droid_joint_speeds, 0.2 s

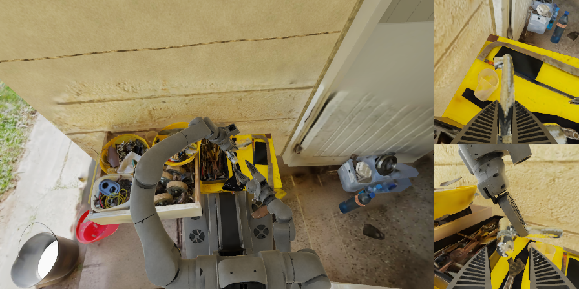R joints -114 3 -8 -161 -24 -56 39, 474 -76 143, 86 42 -30, 44 -90 1, 67. L joints -30 22 119 -80 -90 42 -29, 596 -61 130, 16 -46 -87, -94 -33 0, 22. Camera 5 53 1199, 50 -1 -87, -6 -100 -2

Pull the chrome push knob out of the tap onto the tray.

[0.10, -0.01, 0.01, 0.03, 0.01, -0.09, 0.07, 0.44, 0.00, 0.00, 0.02, 0.04, 0.04, -0.02, -0.06, 1.00]
